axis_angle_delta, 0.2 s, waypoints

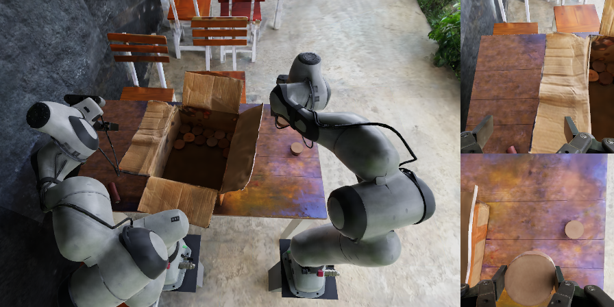R 498 -175 327, 9 3 -100, 0 -100 -3, 60. L 379 526 389, 49 -1 -87, -2 -100 0, 87. Camera -188 20 1242, 49 2 -87, 5 -100 0

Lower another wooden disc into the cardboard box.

right position: 0.5 4.6 3.2; rotation: -0.68 -0.19 -0.70 2.1; gripper: 4.0
left position: 0.0 0.0 0.0; gripper: 8.7
